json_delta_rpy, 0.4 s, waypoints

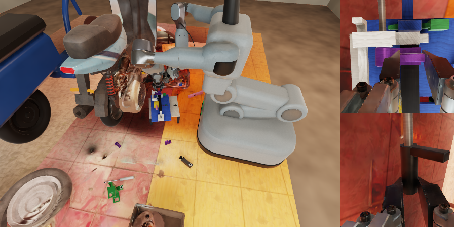R 472 -207 174, 74 20 -64, 61 21 76, 15. L 403 -90 198, 10 -32 -94, -95 -32 1, 22. Camera 63 880 1126, 16 -63 -76, -97 -25 0

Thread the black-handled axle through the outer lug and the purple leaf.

{"right": {"position": {"x": -3.3, "y": 4.8, "z": -0.3}, "rotation": {"roll": 0.4, "pitch": 0.3, "yaw": 0.4}, "grip": 0.00}, "left": {"position": {"x": 0.6, "y": -1.0, "z": 1.1}, "rotation": {"roll": -0.2, "pitch": 0.0, "yaw": 0.0}, "grip": 0.36}}
